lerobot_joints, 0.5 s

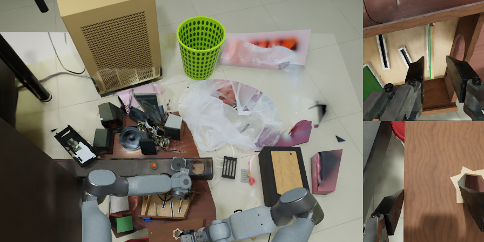R joints 4 53 -105 109 38 -12 0, 159 13 122, -12 58 -81, 98 21 0, 69. L joints -5 -71 82 -84 -145 22 -57, 383 13 113, 0 0 -100, -20 -98 0, 26. Camera 74 -16 1528, 48 3 -88, 2 -100 -2
{"right_j1.pos": 3.5, "right_j2.pos": 53.1, "right_j3.pos": -105.2, "right_j4.pos": 109.4, "right_j5.pos": 37.6, "right_j6.pos": -12.1, "right_j7.pos": -0.2, "right_grip.pos": 68, "left_j1.pos": -4.8, "left_j2.pos": -71.1, "left_j3.pos": 81.9, "left_j4.pos": -83.7, "left_j5.pos": -144.7, "left_j6.pos": 22.0, "left_j7.pos": -57.1, "left_grip.pos": 25}

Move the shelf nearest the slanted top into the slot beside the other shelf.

{"right_j1.pos": -3.4, "right_j2.pos": 63.6, "right_j3.pos": -98.2, "right_j4.pos": 108.0, "right_j5.pos": 40.8, "right_j6.pos": -22.3, "right_j7.pos": 2.9, "right_grip.pos": 50, "left_j1.pos": -4.8, "left_j2.pos": -71.1, "left_j3.pos": 81.9, "left_j4.pos": -83.7, "left_j5.pos": -144.7, "left_j6.pos": 22.0, "left_j7.pos": -57.2, "left_grip.pos": 25}
